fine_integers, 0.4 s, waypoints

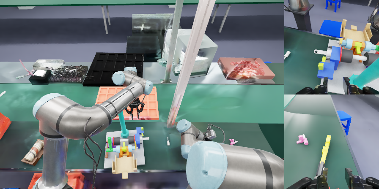R 338 -412 64, -14 -74 -66, -99 7 13, 37. L 502 86 148, -60 -11 -79, -27 96 7, 32. Camera -59 10 974, 68 4 -73, 5 -100 0
33794,-41188,6401,16697,-16829,6078,3718,50160,8567,14835,3724,-24594,336,3248

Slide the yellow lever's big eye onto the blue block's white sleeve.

36378,-48532,3321,14399,-17678,7436,3685,49158,4236,13594,1804,-23859,638,3229
